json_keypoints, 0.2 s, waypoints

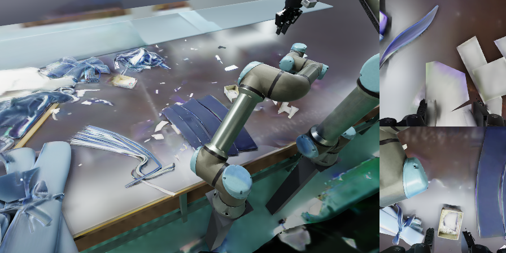R 441 -200 527, 14 0 -99, 1 100 0, 32. L 445 -390 97, 0 0 -100, -100 -6 0, 51. Camera -227 612 888, 61 -30 -74, -44 -90 0
{"right": {"points": [424.7, -200.0, 645.6, 440.8, -225.9, 526.7, 441.2, -174.4, 526.7]}, "left": {"points": [444.4, -389.5, 216.6, 409.5, -391.7, 96.5, 480.1, -387.6, 96.7]}}

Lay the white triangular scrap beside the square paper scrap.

{"right": {"points": [424.6, -200.0, 645.6, 440.7, -226.2, 526.7, 441.1, -174.2, 526.7]}, "left": {"points": [440.6, -406.8, 169.6, 424.6, -407.7, 49.6, 455.5, -405.7, 49.5]}}
